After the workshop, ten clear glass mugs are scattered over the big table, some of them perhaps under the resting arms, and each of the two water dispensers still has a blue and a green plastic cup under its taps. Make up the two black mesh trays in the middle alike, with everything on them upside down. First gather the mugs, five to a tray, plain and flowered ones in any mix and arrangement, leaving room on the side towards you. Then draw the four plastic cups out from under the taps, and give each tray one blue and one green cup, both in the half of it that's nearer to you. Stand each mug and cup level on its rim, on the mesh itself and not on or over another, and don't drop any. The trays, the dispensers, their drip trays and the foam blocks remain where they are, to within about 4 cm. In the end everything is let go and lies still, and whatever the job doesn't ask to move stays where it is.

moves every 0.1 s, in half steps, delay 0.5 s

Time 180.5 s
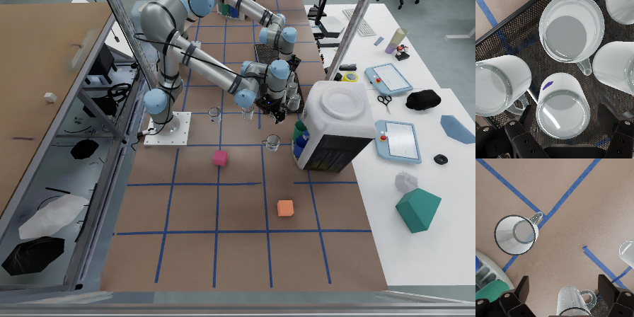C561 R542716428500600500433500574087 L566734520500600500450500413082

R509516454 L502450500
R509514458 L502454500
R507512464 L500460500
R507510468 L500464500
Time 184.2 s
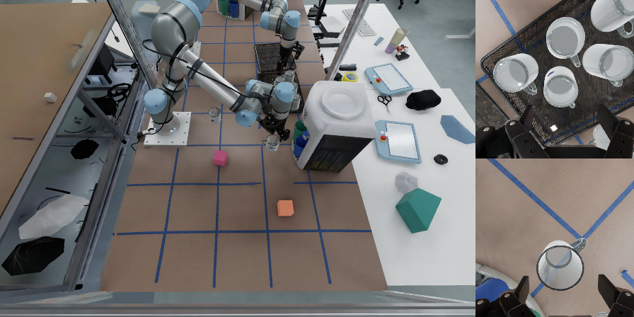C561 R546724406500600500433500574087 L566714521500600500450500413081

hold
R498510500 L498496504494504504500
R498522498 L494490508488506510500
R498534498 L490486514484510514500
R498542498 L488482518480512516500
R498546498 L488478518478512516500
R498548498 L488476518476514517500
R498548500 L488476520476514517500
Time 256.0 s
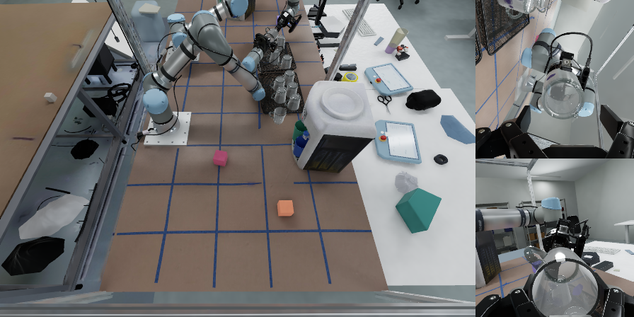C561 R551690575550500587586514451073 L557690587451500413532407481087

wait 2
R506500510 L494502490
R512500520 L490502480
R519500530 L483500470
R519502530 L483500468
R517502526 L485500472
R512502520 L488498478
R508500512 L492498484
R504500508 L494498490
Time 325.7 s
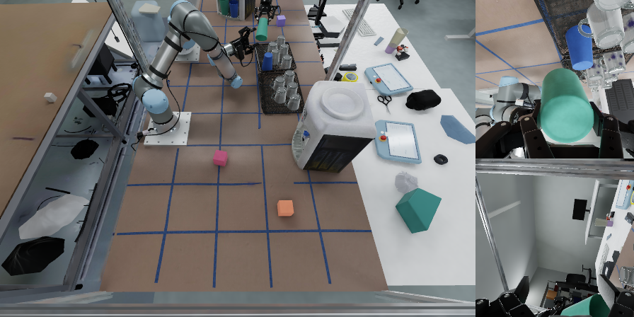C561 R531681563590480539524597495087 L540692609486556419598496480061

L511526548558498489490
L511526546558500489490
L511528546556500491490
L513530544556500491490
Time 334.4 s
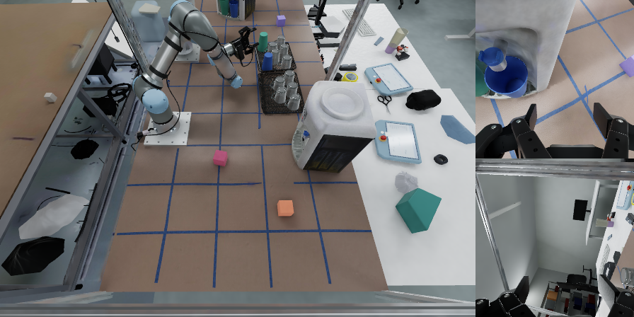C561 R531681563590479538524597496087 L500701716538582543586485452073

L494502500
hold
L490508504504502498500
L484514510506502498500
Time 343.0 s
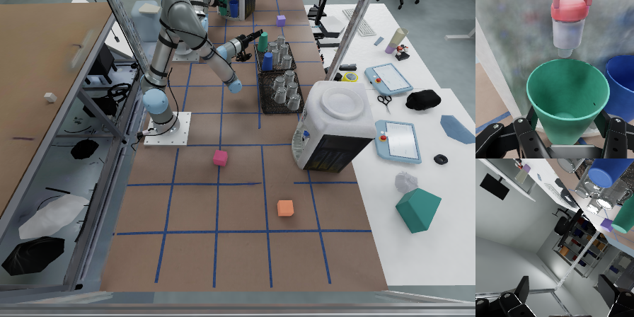C561 R529676561568504573438557555087 L467726747549553569581500442071

R498492496531480543500 L479480462
R498492498525484535500 L483480472
R498492498525484535500 L485478474
R498492498523486536500 L488478478
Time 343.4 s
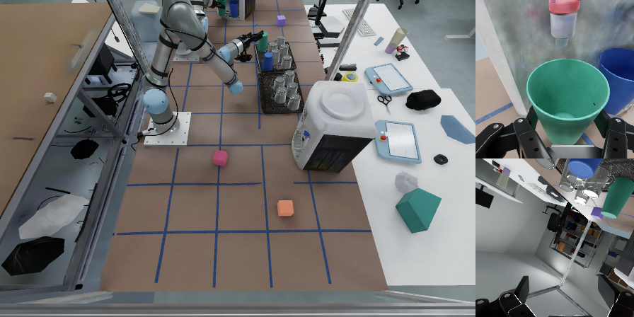C561 R529675561562505578427539556087 L464725742549553569581500442071

R498494498523486534500 L488478480
R498496496521486534500 L490478480
R498496496521486532500 L490478480
R498498496519486532500 L490480482
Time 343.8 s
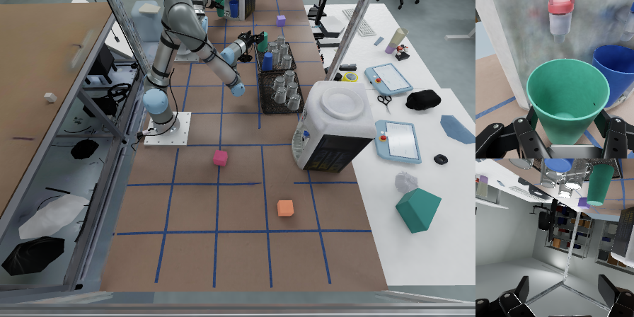C561 R528674561554505584417517553087 L461723737549553569581500442070

R500498498517488528500 L492480484
R500498498515490526500 L492482484
R500498498515490524500 L492484486
R500500498512492522500 L494484488
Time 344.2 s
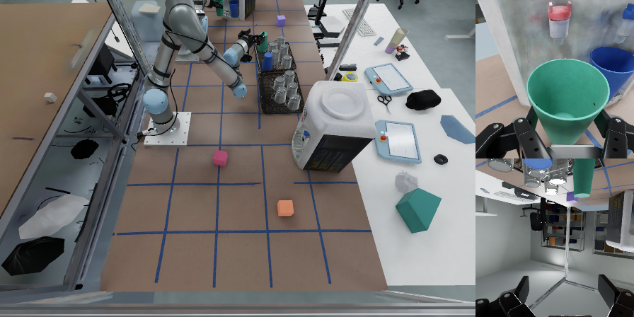C561 R528673560549505587413503549087 L460721735549553569581500442070

R500500498512492520500 L494486488
R500500498510492518500 L494486490
R500500498510492516500 L494488490
R500500498508494514500 L496490492
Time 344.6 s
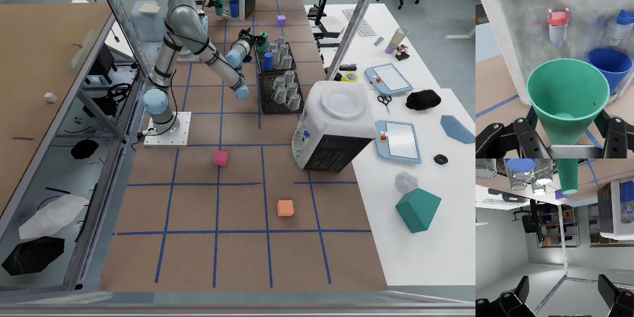C561 R528672560544504590411489544087 L459719733549553569581500442070

R500500498506494512500 L496490492
R500500498506496512500 L496492492
R500500498506496510500 L496492494
R500502498506496510500 L496492494
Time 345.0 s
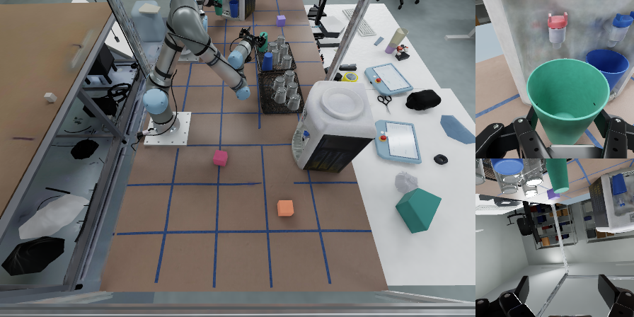C561 R528672560541503591411479541087 L458717732549553569581500442070

R500502500506496510500 L496492494
R500502500506496510500 L496492494
R500500500504496510500 L496492494
R502500498504496510500 L498492494
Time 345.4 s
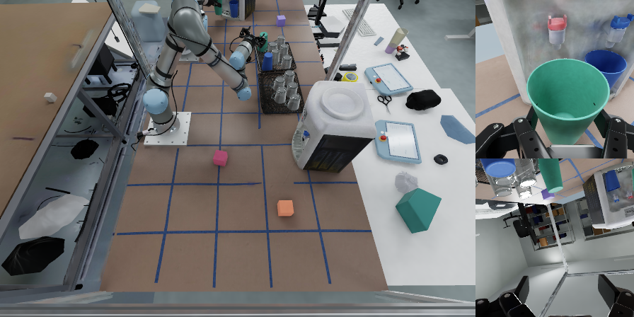C561 R528672560538502592411473538087 L458717731549553569581500442070

R502500498504496510500 L498492494
R502502498506496510500 L498492494
R500502498506496510500 L496492494
R500502498504496510500 L496492494
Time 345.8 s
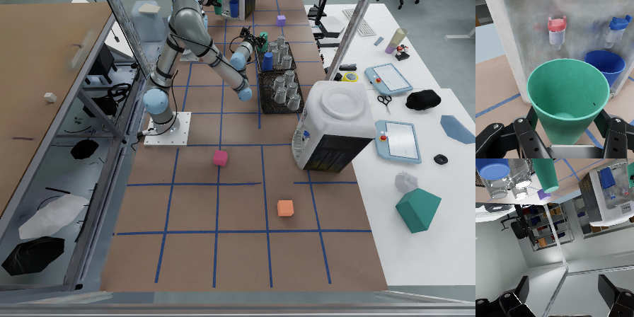C561 R527671560537501593412469535087 L457716730549553569581500442070

R500502498504498506500 L498494496
L498496496
L500496498
hold
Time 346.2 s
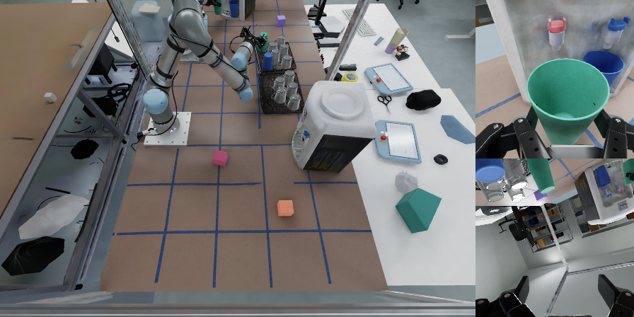C561 R527671560535501594413464533087 L457715730549553569581500442070

hold
hold
L508500498498500498490
L532502489492504494490
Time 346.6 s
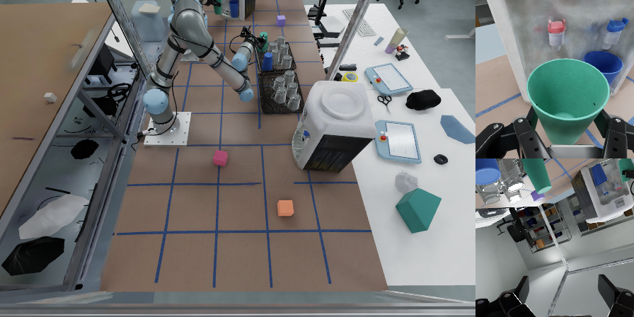C561 R527671560534500594413461532087 L457715729549553569581500442070

L570502476486512486490
L615500460476520479490
L665498432463530471490
L706492402451536465490
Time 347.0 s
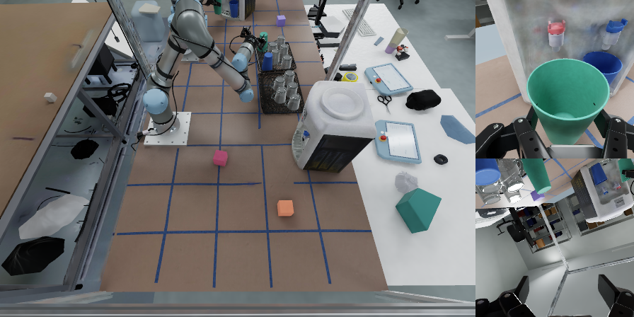C561 R527671559534500594413461531087 L457714729549553569581500442070

L741484363439542461490
L694484382449534469490
L709474345439538471490
L720462305429542476490
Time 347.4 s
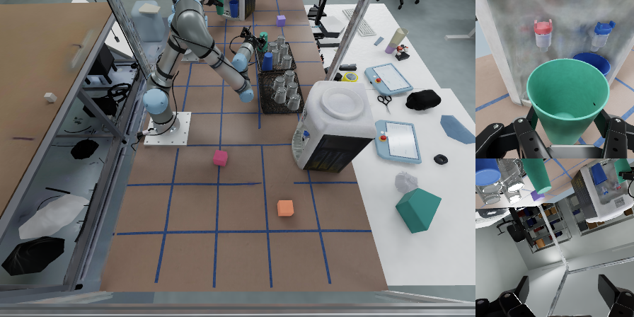C561 R527671559534500594413461531087 L464715726555554564579493439070

L675466336444534481490
L689452288432540485490
L635462337450530491490
L649446283436536495490
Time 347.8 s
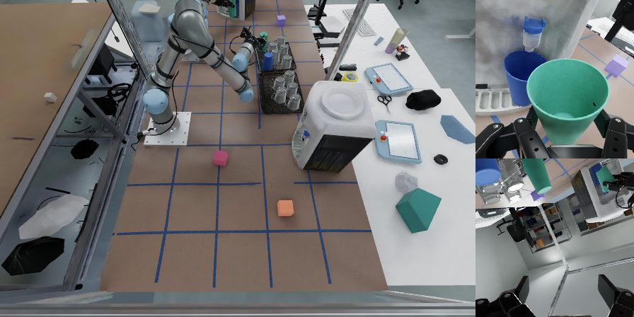C561 R527672559534500594413461531087 L489713713571556542566468432070

L608458330452526497490
L621438269438534501490
L588450318452526503490
L593432258438532509490
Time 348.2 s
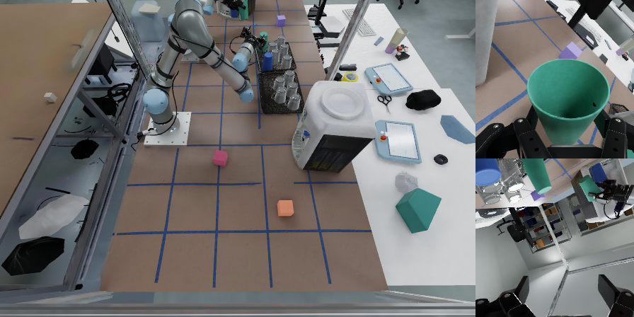C561 R528672559534500594413461531087 L512709692581557516551445434070

L568446312454526509490
L565426255442532515490
L546442311456524513490
L537422259446530521490
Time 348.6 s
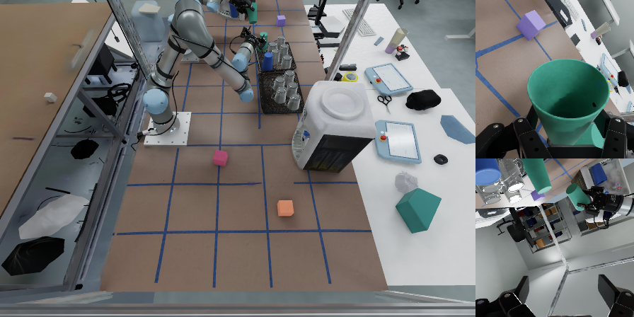C561 R528671559534500594413461531087 L528704669582556492542430443070

L522408223443534527490
L513422272452528523490
L497412252453530529490
L481410256455530531490
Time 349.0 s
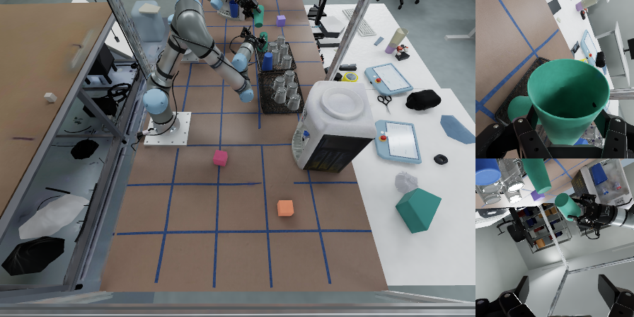C561 R527671559534500594413461531087 L537697643578555469539420455070

L480428310465524525490
L470430319469522527490
L469438345473520525490
L471450375478516520490
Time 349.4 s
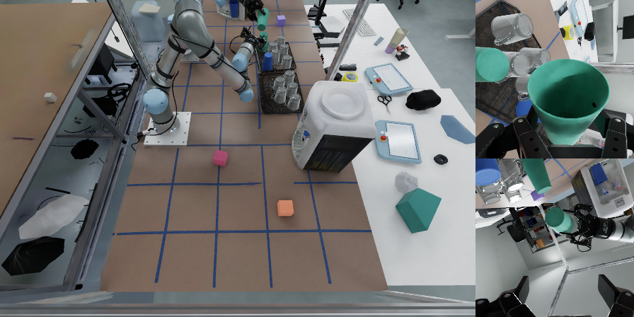C561 R527671559534500594413461531087 L541687614568552448541415468070

L478464412486512514490
L487478446492508508490
L493488472496504504490
L498494486
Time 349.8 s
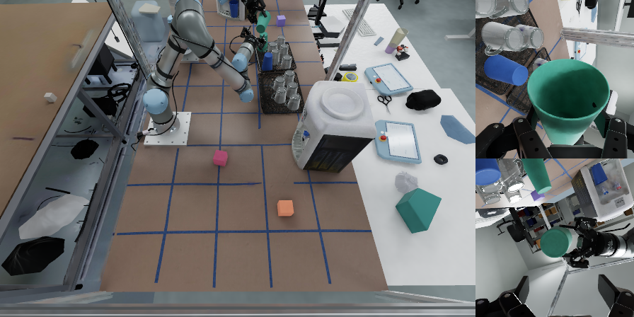C561 R527671559534500594413461531087 L538678589556550433548415477070

L500496492
L502498496
hold
hold
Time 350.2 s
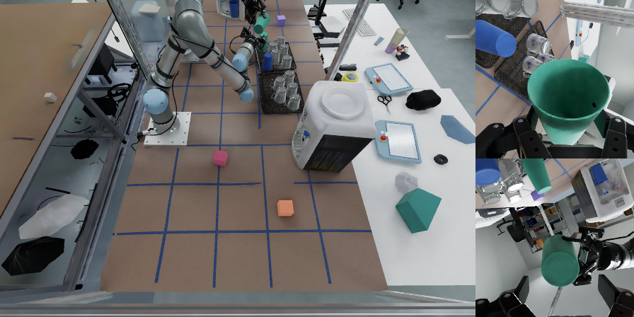C561 R527671559534500594413461531087 L535673577548548427553417480070

hold
hold
hold
hold
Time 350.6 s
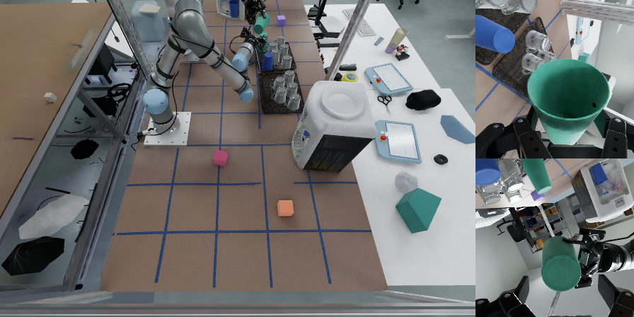C561 R527671559534500594413461531087 L535673576548548426553418481070

hold
R506498512 L496500490
R510496522 L492500478
R517496532 L487500466
R517496532 L485502466
R515498528 L487500470
R512498522 L490500478
R508500516 L492500484
R506500510 L494500490
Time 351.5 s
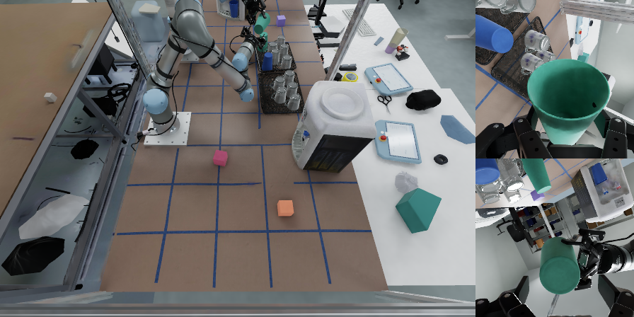C561 R528671560534500594413461531087 L535672575548548426553417481070

R504502506500500500460 L496500494
R502502502500500500460 L496500496
R502502500500500500460
hold
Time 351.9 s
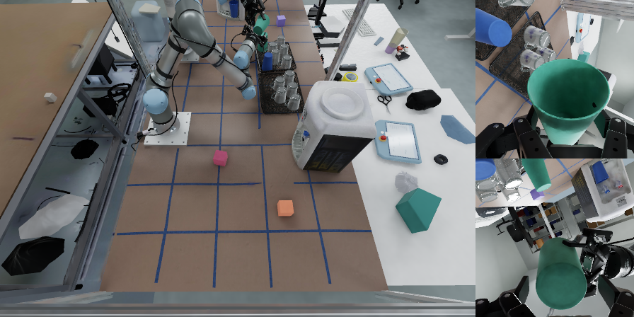C561 R529671564534500594413461531087 L534673571548548426553418481070

R500500500500500500460
R498500500500498500460
R498498500500498500460 L498498500500500500517
R498498500500500500460 L498498500500500500517
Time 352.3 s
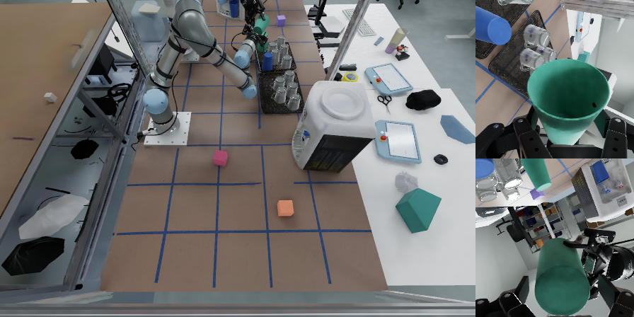C561 R530671565534500594413461531081 L533673571548548426553418481070

L500498512498500500517
L503496524498500500517
R496500488 L505496536500500500514
R491500476 L507494544
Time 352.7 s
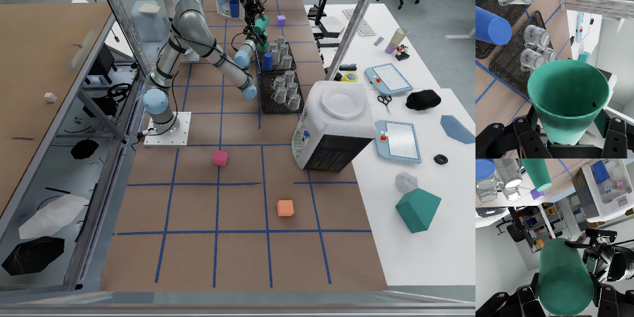C561 R530671565534500594413461531062 L533673571548548427553418481070

R487498466 L509492548
R485498458 L511490550
R487500456496500502490 L509492550
R489504454492500502490 L509492552
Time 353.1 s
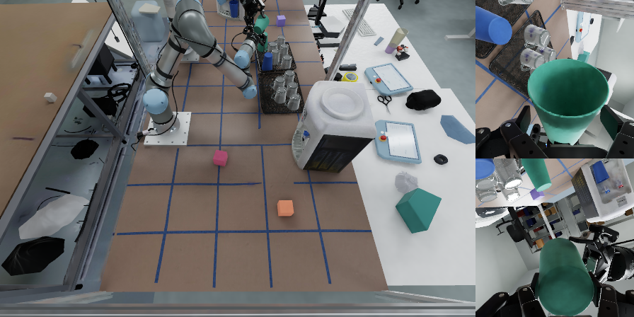C561 R530671565534500594413461531062 L533672572548548426553418481087

R499514460482500506490 L505496552508498500500
R507524464474500509490 L501500552514496500500
R513532470468500511490 L497504550520494500500
R517538474462500513490 L493510550526492499500
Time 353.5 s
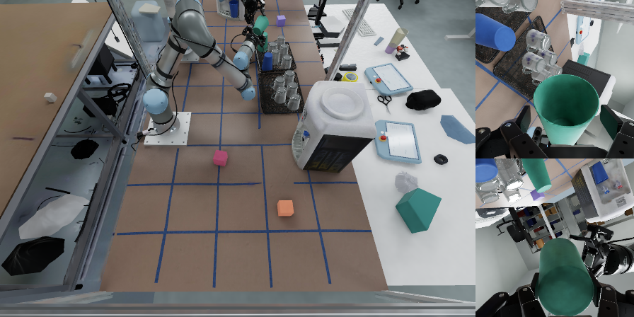C561 R529671561534500594414461531062 L534672577548548427553418480087

R519540476460500515490 L489512550530492497500
R520542478460500515490 L487514550532492497500
R520542478458500515490 L485516550532492497500
R520542478458498515490 L485516548534492499500
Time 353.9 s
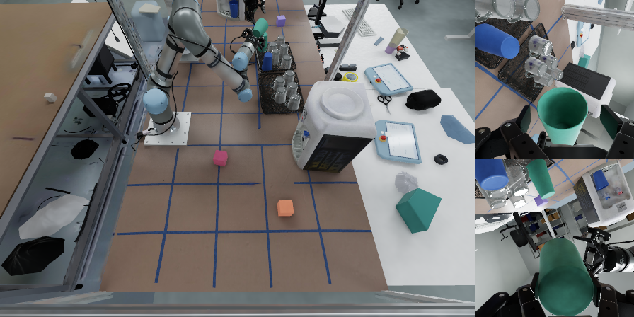C561 R529673557534506594414461534062 L534672582548550428553418479087

R520542478458498515490 L485516548534492499500
R520542478458498515490 L485516548534490497500
R520540480458500515490 L485516548534490497500
R520540480458500515490 L485516548534490497500
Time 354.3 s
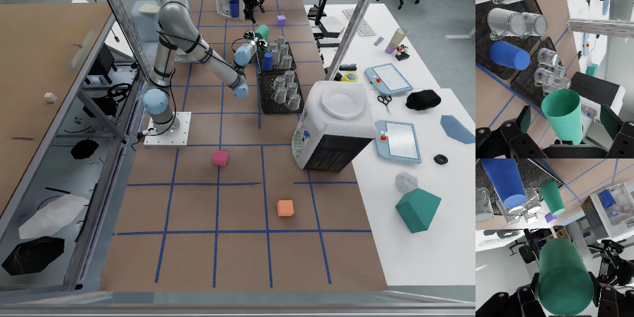C561 R531677554533523591417462540062 L533673588551558436554421471087

R520540480458500515490 L485516548534492497491
R520538480458500515490 L485516548534492497491
R520538478458500515490 L485516548534492497491
R520538478458498515490 L485516548534492497490
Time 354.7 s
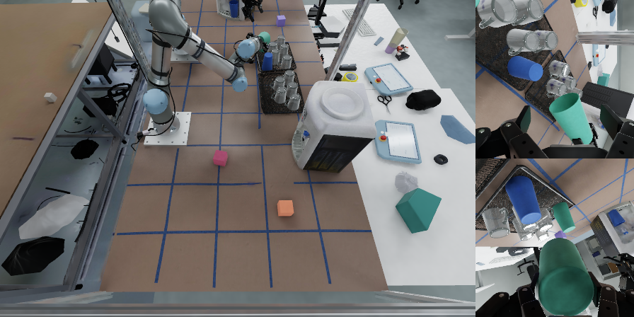C561 R534683551531543585419464547062 L531675594554566448554426461087

R520538478458498515490 L485516546534490499500
R520538478458498515490 L485516546536490499500
R522538478458500513490 L483516548536490497500
R522540478458500515490 L483514548534490497500
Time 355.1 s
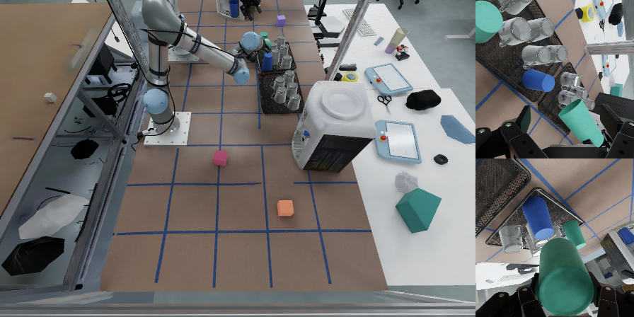C561 R536688549528557577421467552062 L529677599556572458555430454083

R522540478458500515490 L483514548534492497500
R522540478458500515490 L485514548534492497500
R522540478458500515490 L485514546534492497500
R522540478458500515490 L485514548534492497500
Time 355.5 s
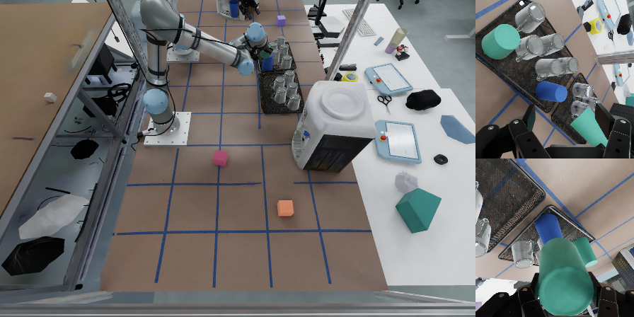C561 R539693547524571566423472557062 L527679605558576471556437446077

R522542480458500515490 L485514548536492497500
R522540480458500515490 L485514548534490497500
R520540480460500513490 L483514548536490497500
R520540480460500513490 L483516546534490497500
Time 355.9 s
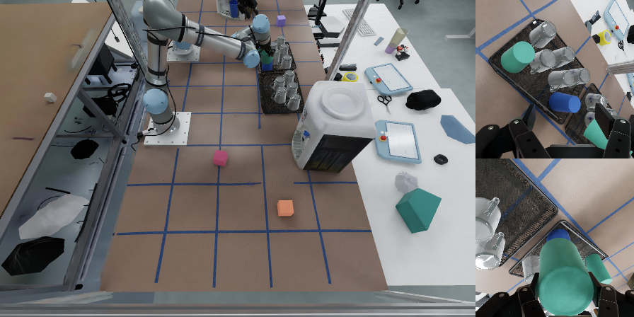C561 R542698544519583553425478562062 L525680611560579485558445440077

R520540480462500513490 L483514546534492497500
R520542480462500513490 L483514546534492497500
R520542482464500513490 L485516548534492499500
R518542482466500513490 L485516548534492499500
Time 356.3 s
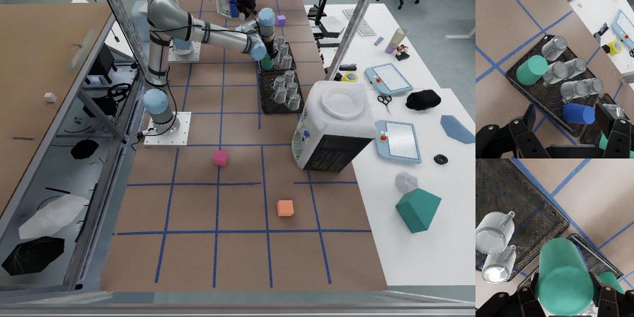C561 R544703542513592538426484565062 L523682616561579498559453435077

R516544484470500511490 L485516548534490499500
R514546486472500511490 L483516548536490497500
R514546486474500509490 L483516546536490497500
R512546488476500509490 L483516546534492497500
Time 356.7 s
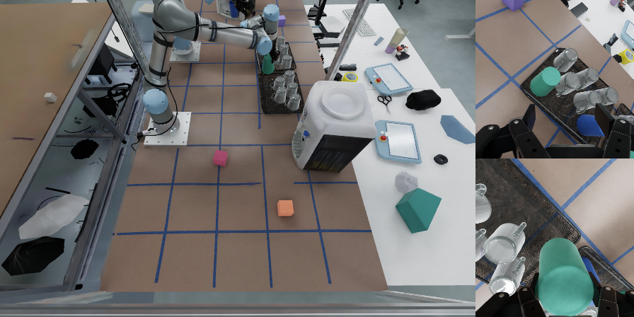C561 R547707539508597522426491567062 L521684622562578512561462431077

R510534490482500506490 L487512534526494497500
R506534494488500504490 L489512534524494499500
R504532496494500502490 L489512532524494499500
R502532498 L489512532524494499500
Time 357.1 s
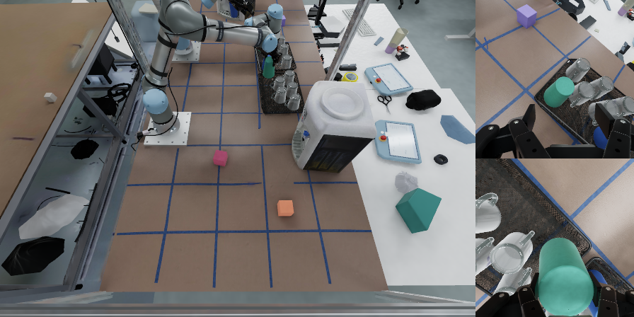C561 R549713537503600509427496568062 L519685627562575525564471429077

R502532498 L489512532524494497500
R500532498 L491510530522494498500
R500530498 L491510528520494498500
R500524498 L492508522516496500500
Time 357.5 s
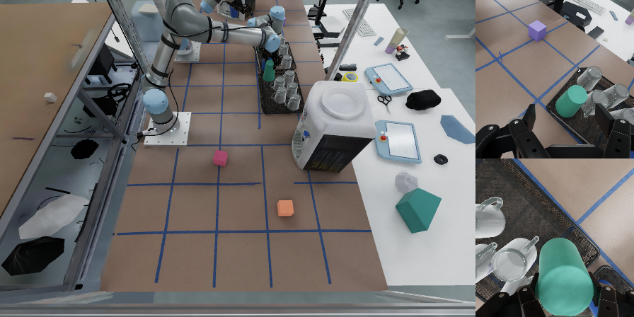C561 R550717536501600501427500568062 L518687632562570536566479428077

R500518498 L494508520514496500500
R500516498 L494508518512496500500
R500514498 L494506518512496500500
R500512498 L494506518512496500500
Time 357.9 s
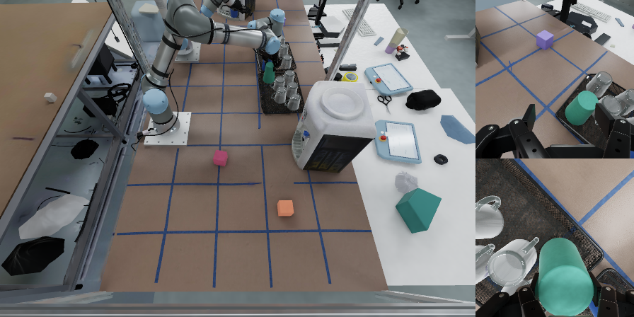C561 R550721536500600501427500568062 L516688636561565544568486428077

R500512498 L494506516512498500500
R500510498 L496506516512498500500
R500510498 L496506514510498500500
R500510498 L496506512510498500500
